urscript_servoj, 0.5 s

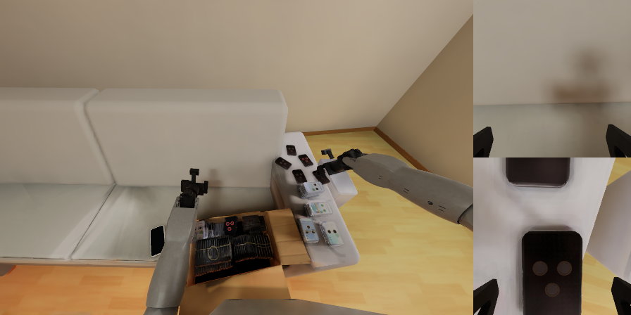R joints -54 -61 77 77 -76 -48 0, 650 -437 281, 33 9 -94, 29 -96 1, 89. L joints -5 8 0 -98 1 39 -1, 604 280 251, 80 7 -59, -1 -99 -13, 89. Torso joints -244. Base. Camera 158 59 971, 66 0 -75, 0 -100 0
servoj([-0.9425, -1.0706, 1.3504, 1.3454, -1.3315, -0.8367, 0.0028]) # right
rq_move(2) # right
servoj([-0.0916, 0.1395, -0.0062, -1.7048, 0.0140, 0.6818, -0.0175]) # left
rq_move(3) # left
set_torso([-0.244])
set_base([0.000, 0.000, 0.0000])

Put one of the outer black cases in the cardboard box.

servoj([-0.9677, -1.0469, 1.3946, 1.3076, -1.3409, -0.8264, 0.0189]) # right
rq_move(26) # right
